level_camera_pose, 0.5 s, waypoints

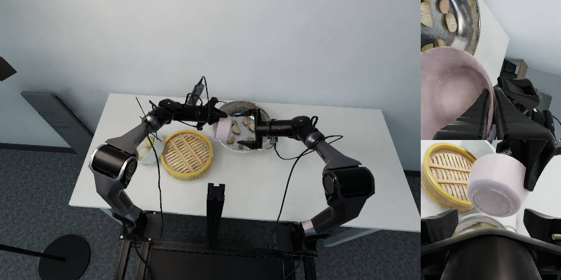R 122 769 513, -81 49 31, -10 -65 75, 94. L 55 728 543, 85 45 26, 40 -89 22, 5. Camera 981, 1 86 52, 100 -1 0
R530692378419549531490435575094 L514682386585545526540411522005

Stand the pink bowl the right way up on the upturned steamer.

R531701372439576523429435527076 L499695375569566528571445456000
